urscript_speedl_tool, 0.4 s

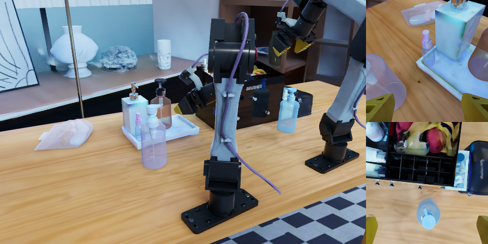R 384 199 1086, -24 87 42, 85 -2 53, 93. L -8 342 892, -85 48 20, 27 8 96, 60. Camera 503, 0 41 91, 100 0 0

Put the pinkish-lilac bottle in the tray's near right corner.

speedl(in_tool([0.000, 0.000, 0.000, 0.00, 0.00, 0.00]), a=5) # right
rq_move(0) # right
speedl(in_tool([0.000, -0.161, -0.004, 0.05, -0.05, 0.00]), a=5) # left
rq_move(89) # left
